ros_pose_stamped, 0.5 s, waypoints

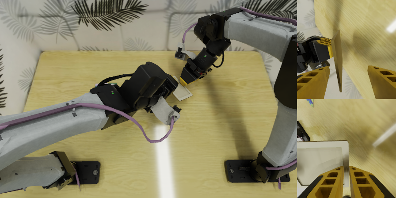R 296 -84 78, -40 51 -76, 46 -61 -65, 8. L 240 -7 122, 44 -57 -70, -42 56 -71, 65. Camera 9 53 633, 37 -1 -93, -1 -100 1
right_pose: {position: {x: 0.2956, y: -0.0838, z: 0.0781}, orientation: {x: -0.889, y: -0.300, z: 0.115, w: 0.325}}
right_gripper: {position: 0.0084}
left_pose: {position: {x: 0.2399, y: -0.0068, z: 0.1218}, orientation: {x: -0.292, y: 0.874, z: -0.366, w: 0.127}}
left_gripper: {position: 0.0652}

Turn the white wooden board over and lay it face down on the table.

right_gripper: {position: 0.0050}
left_pose: {position: {x: 0.2449, y: -0.0201, z: 0.1292}, orientation: {x: -0.286, y: 0.866, z: -0.389, w: 0.131}}
left_gripper: {position: 0.0656}
